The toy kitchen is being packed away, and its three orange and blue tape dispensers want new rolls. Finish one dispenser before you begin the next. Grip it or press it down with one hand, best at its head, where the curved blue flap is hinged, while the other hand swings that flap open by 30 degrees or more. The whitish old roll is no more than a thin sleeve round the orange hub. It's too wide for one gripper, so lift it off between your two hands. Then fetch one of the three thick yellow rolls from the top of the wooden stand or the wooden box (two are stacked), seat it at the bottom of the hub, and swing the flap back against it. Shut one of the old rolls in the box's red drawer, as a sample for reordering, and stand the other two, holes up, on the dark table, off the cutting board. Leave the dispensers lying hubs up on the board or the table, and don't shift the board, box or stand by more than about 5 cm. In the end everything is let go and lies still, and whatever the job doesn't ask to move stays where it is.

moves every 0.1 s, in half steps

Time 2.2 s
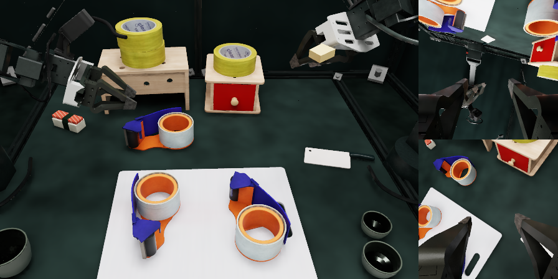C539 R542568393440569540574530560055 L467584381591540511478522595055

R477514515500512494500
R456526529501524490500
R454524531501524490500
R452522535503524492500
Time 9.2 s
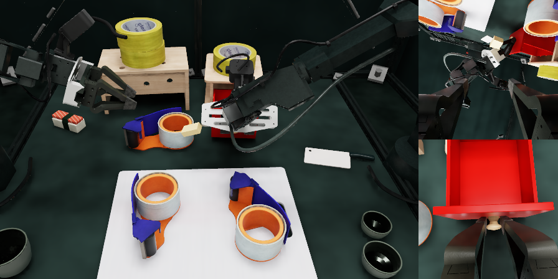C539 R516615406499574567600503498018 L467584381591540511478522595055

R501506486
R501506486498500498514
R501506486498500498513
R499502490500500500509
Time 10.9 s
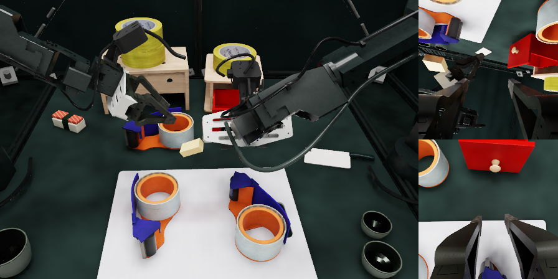C539 R516603380492576565599501510023 L485590378582554518469515594049

R507476418496480502470 L576504477508492507460
R509480422496480500484 L574502475508494505460
R513480421496480500500 L572504469508494503478
R517482421496480500500 L570508466508492501494
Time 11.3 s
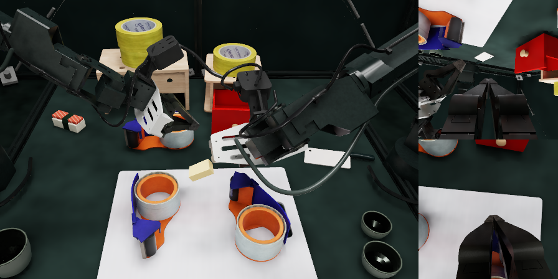C539 R518601366485577562598501522000 L497594374578558524464509593000

R517482423496480502500 L567508462508494501500
R521484423496480500500 L565508460508494499500
R525484423496480500500 L565508458508494497500
R527486428496480500500 L561508456508494497500
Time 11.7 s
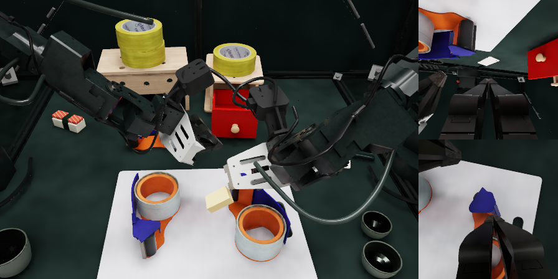C539 R521600354480578560595501531000 L506599368575559529461504592000

R526488432496482500500 L553506457508494495500
R526490442496484500500 L544502463507494492500
R521490453496486500500 L538496468507496492500
R518488463496490500500 L532490474505498492500
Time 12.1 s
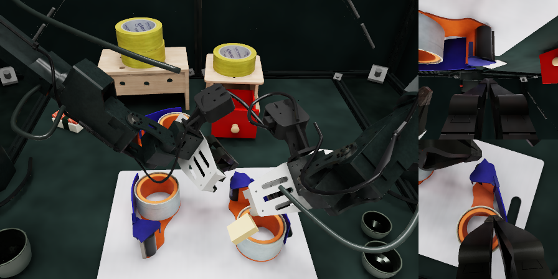C539 R525600343475579556591501540000 L513605361574558535459498591000

R514488471496492500500 L527486478503498492500
R510490477498492502500 L523484481503498492500
R507496486498494502500 L517486489501498492500
R502502494 L510486495499498492500
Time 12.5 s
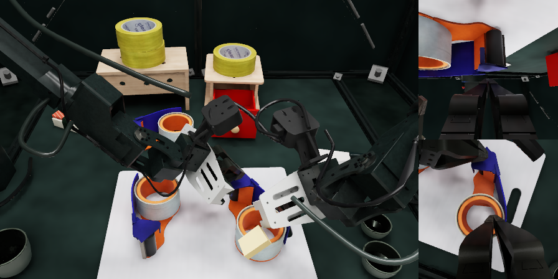C539 R527600339473579555590501544000 L516607358574557536458496591000

R500508500 L508486497499500492500
R500512502 L508488499500500494500
R502518504 L506492498
R504514506 L504488498
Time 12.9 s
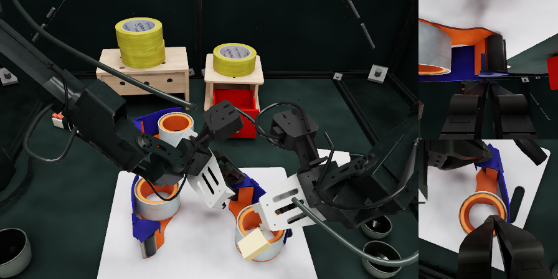C539 R527601338471580553589503545000 L516609358574556537458496591000

R504512506 L504482498498500494500
R504508506 L504480498498500494500
R504506506 L504478498498500494500
R504506506 L502478498
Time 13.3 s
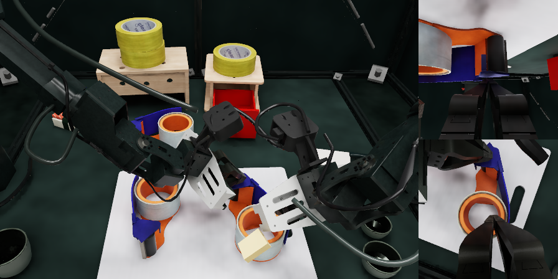C539 R527602338471580553589502545000 L516610358574556537458497591000

R504506506 L502480498
R502504504 L502480498
L502482498
L502482500
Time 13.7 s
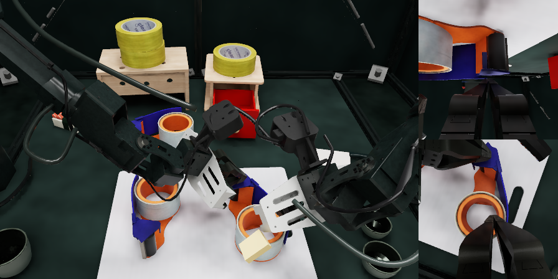C539 R527602339472579554589502545000 L517609358575555537458497591000

L500486500
L500492502
L500496502
hold
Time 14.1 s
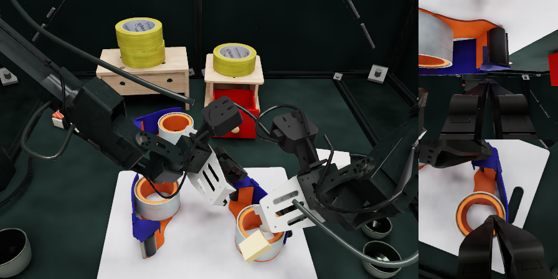C539 R527602339471579554589502545000 L517607358575555536458498591000

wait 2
R496528506 L497520508
R493554512 L495542512
R493550510 L495550510
R495532508 L497554510
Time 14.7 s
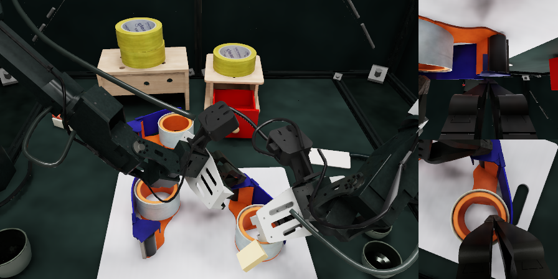C539 R527609339471580553589502545000 L517610358577553536458500591000

R498514504 L499546508
R500508504 L499538512
R500502504 L495538510502498506500
R500502504 L495536510501498508500
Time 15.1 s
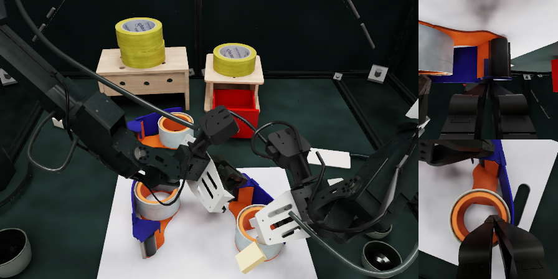C539 R526610339471580553589502545000 L517611358578552535459500591000

R513502513 L493534510501498508500
R529502522 L493534510501498508500
R539498525 L493534510501498508500
R542494525 L493534510501498508500
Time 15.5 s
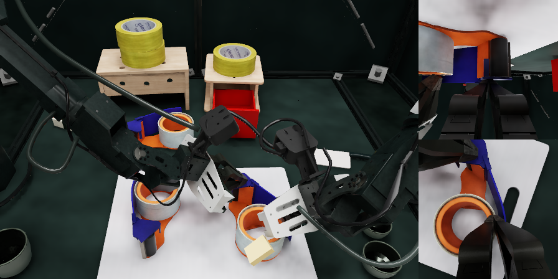C539 R531611344472579554590501544000 L517611358578551536459500591000

R540496525 L495532510501498508500
R538500527 L493532510499498508500
R525500516 L493532510499498508500
R519502515 L493532510499498508500
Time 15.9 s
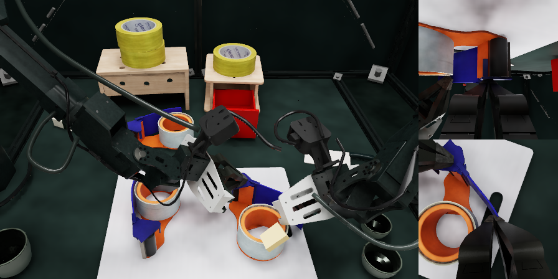C539 R536611348472579554590501544000 L517611358578551536458500591000

R517504515 L493534510499498508500
R515504517 L493532510499498508500
R511502515 L493532510499498508500
R507500514 L493532510499498508500
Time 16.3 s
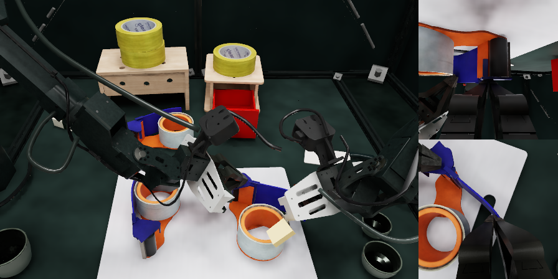C539 R538612351472579554589501545000 L517611358578551536458500591000

R507498514 L493532510499498508500
R505498516 L493532510499498508500
R505498518 L493532510499498508500
R505498518 L493532510499498508500
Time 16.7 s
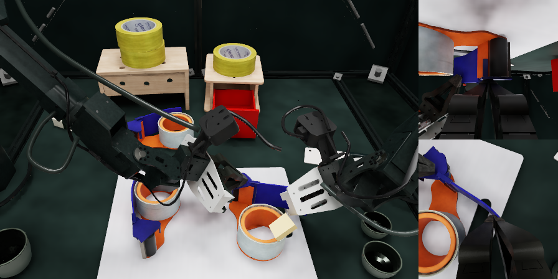C539 R539612353471579554589502545000 L517611358578551536458500591000

R503498512 L493532510499498508500
R502500506 L493532510499498508500
L493532510499498508500
L493534510499498508500
L493532510499498508500
L493532510499498508500
L493532510499498508500
L493534510499498508500
L493534510499498508500
R498464494 L493496510499498508500
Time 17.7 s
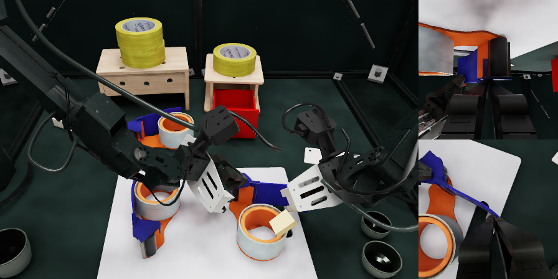C539 R540611354472579554589502545000 L517611358578552536459499591000

R497430486 L493458510499498508500
R487430481498494500500 L472446502500490504500
R479448481494486498500 L458432493498482494500
R475464482494482498500 L451434483501482492500
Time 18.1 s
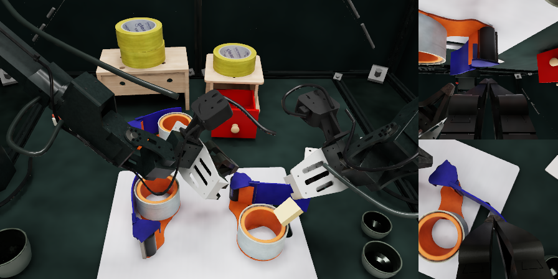C539 R539602353471580553587500548000 L513605360574554541453498588000

R469478482494478500500 L463454456505476492500
R463486478492474499500 L478466440507466490500
R461492477492472499532 L495482424507462490530
R463496480494472500532 L503502416507462492530
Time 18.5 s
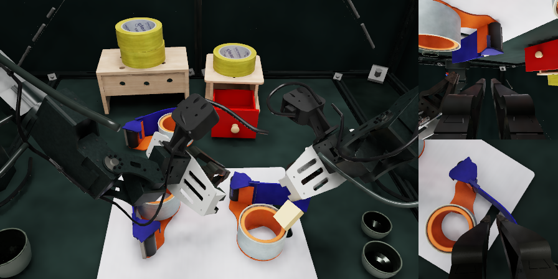C539 R533601351465582545578499563018 L508599349566548557436497576017

R471496482494478502523 L507506430504470494521
R473500482496480502505 L508516434504476494500
R473502482496480502500 L512524431504476494500
R473504484496480502500 L513528429504478494500
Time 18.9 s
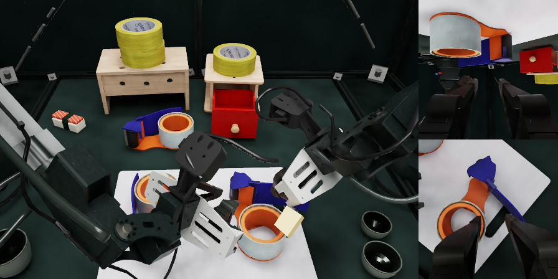C539 R530601349460583539570500571032 L509602340558545568425497566029

R479504489498486502500 L510520443502484496500
R485510491500488500500 L515520457502490496500
R489518491500490500500 L522520467500492496500
R489520491500490500500 L524520475500494498500
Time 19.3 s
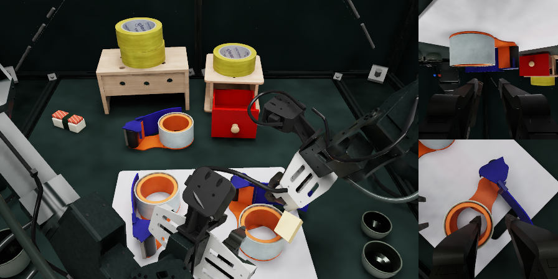C539 R526602347457583534564502577032 L511607331552543574419497559029

R490520495500492498500 L520514477
R492516495500492498500 L517510481500498498500
R492516497500494498500 L515506485
R494514496 L513506485502498498500
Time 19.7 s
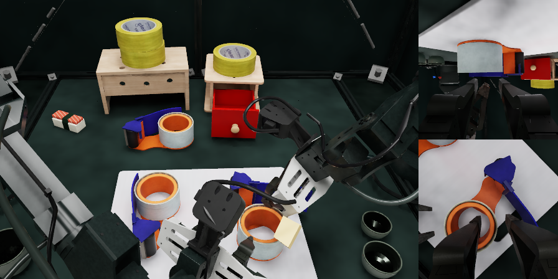C539 R525604346456584532561502579032 L513610329551542575418497557029

R494514496502494500500 L513506485
R494512496 L513504485
R494512496502494500500 L511504485
R496510496 L507500486
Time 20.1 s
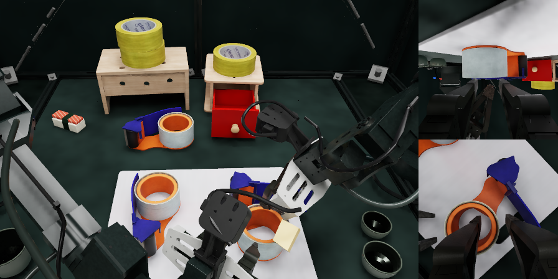C539 R524606346454583532560502580032 L515612328550542576417497556029

R498508496 L505496488
R498506498 L505492492
R498506498 L503492492
R500504498 L503492492
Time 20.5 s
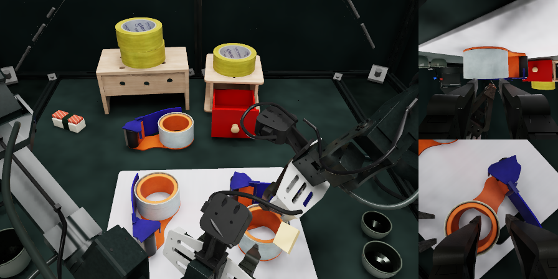C539 R524606346454583532559502581032 L515612327550542576418497556029

L503492492
L502494494
L502496498
L502498500
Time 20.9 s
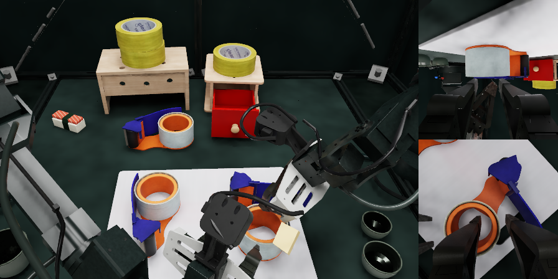C539 R524606346454583532559501581032 L515612327551542575418497557029

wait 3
R502522500 L504522500
R504544502 L506540502
R504550500 L504548502
R504544498 L502542502
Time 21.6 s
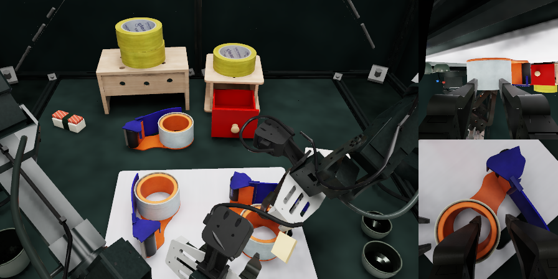C539 R524613347455583532559501581032 L516617326551542575418497558029

R504528498 L500528500
R502516496 L500518502
R501506492 L503508508
R499502488 L505506514
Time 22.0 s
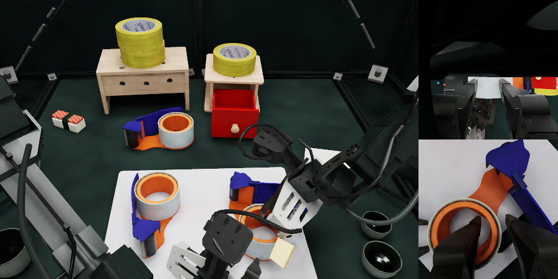C539 R524616347455583532559501581032 L516620326552542575418497558029

R497500480 L512506531
R492498471 L519504549
R488494469 L518502555
R492492475 L513498541
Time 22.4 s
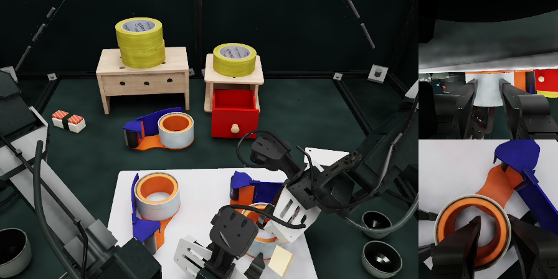C539 R524617345456583533559499581032 L518622330552541574419496559030

R493492482 L506492526498494498500
R495492482 L506492528498494498500
R495492482494500504500 L506490526498492498500
R495492482494500504500 L506490526498494498500
R495490482494500504500 L506490526498494498500
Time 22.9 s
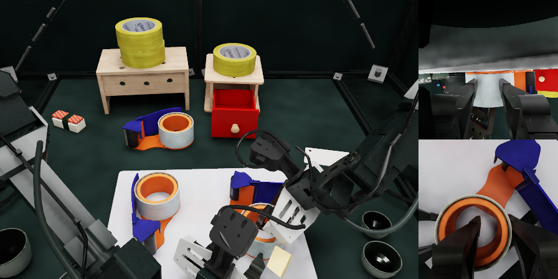C539 R524617345456583533560499580033 L518622330552542574419496559030

R495492486 L506490526498494498500
R495492488 L506490526498494498500
R495492488 L506490526498494498500
R495492488 L506490526498494498500
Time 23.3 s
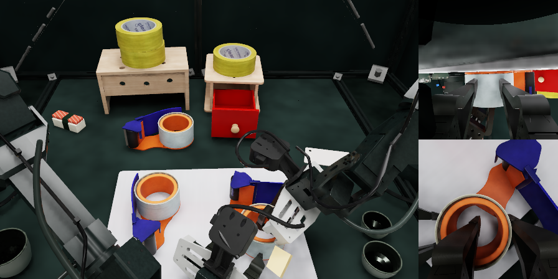C539 R524617344456584533560500580033 L518622330552542574419497559030

R495492488 L509492523
R497494490 L506492524
R495494486485498511500 L510490531506496494500
R491492481473498520500 L514490537513496489500
R491492479475496518500 L517490545513496491500
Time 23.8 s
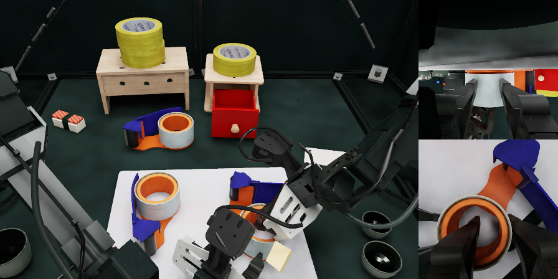C539 R523617344452583528561509579034 L518621329554539575419498559030

R493494478485494511500 L523492554510494495500
R495494478494494506500 L522498556508494499500
R495494480494494506500 L520498555506492498500
R495478480496494504500 L520486555506492498500
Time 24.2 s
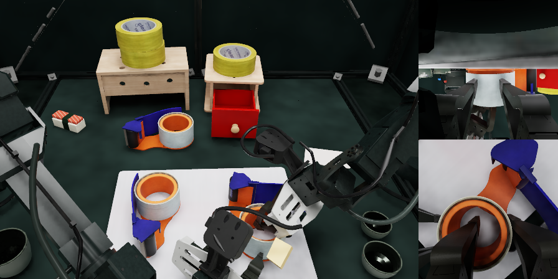C539 R523617344451583526561512578035 L518621329555537575420498560030

R495462480496494504500 L520474555506492498500
R495438480494494506500 L520452555504492498500
R493416480493494508500 L518430555504490498500
R491406479493494508500 L518418555502490498500
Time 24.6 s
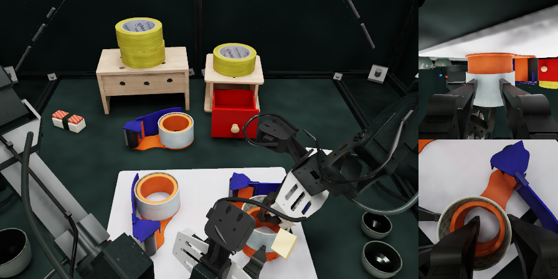C539 R524610344451584526561511579035 L519614329556536575421497561030

R489404479493496508500 L517416553502490498500
R489430479493496508500 L519440553500490498500
R489454481493496508500 L519462553500488498500
R491472479494496506500 L519480551500490498500
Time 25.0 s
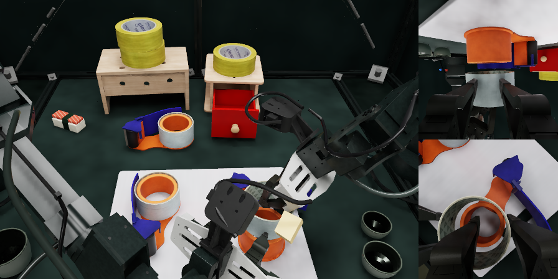C539 R524602344451584526561512578035 L519607329556536575421497561030

R491478479494494506500 L521484553500490498500
R491478479496494506500 L521484553500490496500
R489480481495494508500 L519484553500490496500
R491480481495494508500 L519484553500490498500
R491480481496494506500 L520486555500490498500
R491482479496494506500 L519486553500490498500
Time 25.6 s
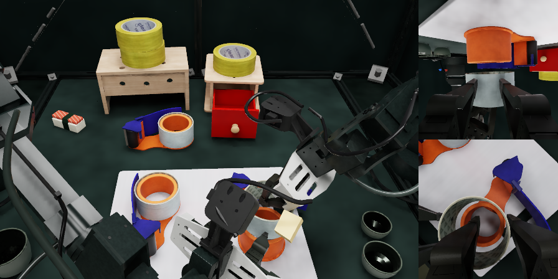C539 R524602344451584526561511578035 L519607329556536575421497561030

R495482490498494504466 L517484547500490496500
R500480500502494502466 L515482541500490496500
R504480504504494500478 L514480535502490496500
R508484505506494498500 L514478535502488496500
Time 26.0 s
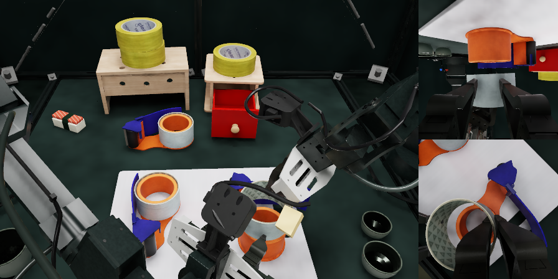C539 R524600346453584528561508579004 L518606328555537575420497560030

R511488513510496495500 L509478519502490496500
R513492517512496493500 L502482498502494498500
R507488510508496495500 L484480471
R502484504 L468478444
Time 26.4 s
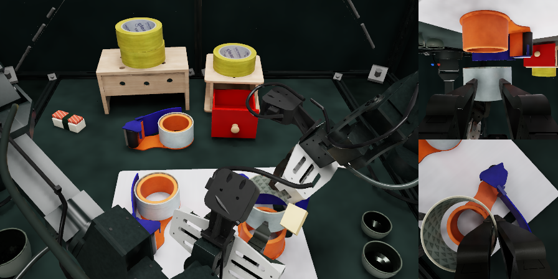C539 R526599348455584532559501581002 L518602330551535579416498555030

R500484500 L466488440
R490474525500508500499 L459478455497510512500
R479462551500514502499 L451466481492516524500
R476462557500514502499 L454456495490514523500
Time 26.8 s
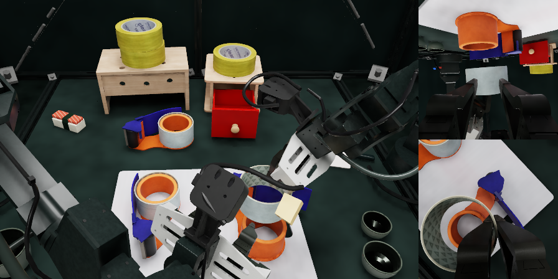C539 R525596350456584533561501579002 L512599327550539577418493557030

R475468571500518502499 L450452505489514521500
R477474575500520500499 L441460510488516525500
R479478573500518500499 L445462510491516521500
R481480577500520502499 L439466510489518521470
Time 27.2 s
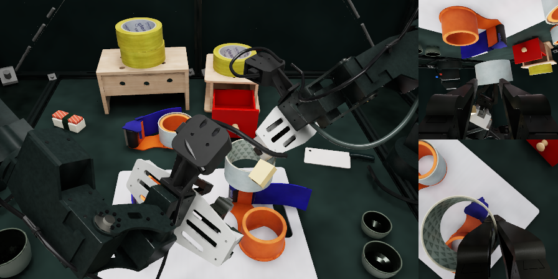C539 R520593363460583538570501572002 L503590332549552570424486564024

R483482577500520502499 L433474514488520523470
R485480573500518502499 L435476514489518521484
R487482577500518500499 L431480514489518521500
R491484578500518500499 L425486515489520521500
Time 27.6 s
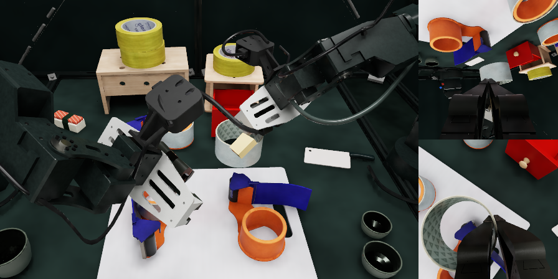C539 R518591373463583541576501565002 L494585336548561563431482570000

R493484578500518502499 L425490515489520521500
R495486578500518502499 L425496515489522519500
R497484576500518502499 L421502515489522519500
R499486578500518500499 L421506515489522519500
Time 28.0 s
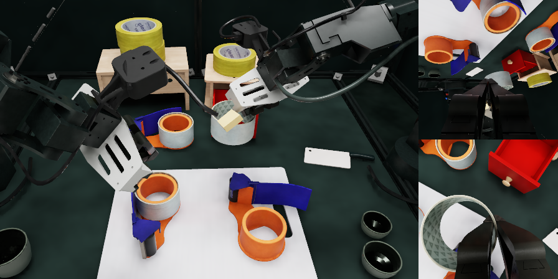C539 R517590387468583545583501556002 L479581343547572551442481579000

R503486578500518500499 L419512513489524519500
R505490580500520500499 L419518513487524517500
R507490579500520500499 L421522513487524515500
R509494577500518500499 L421528511489524515500
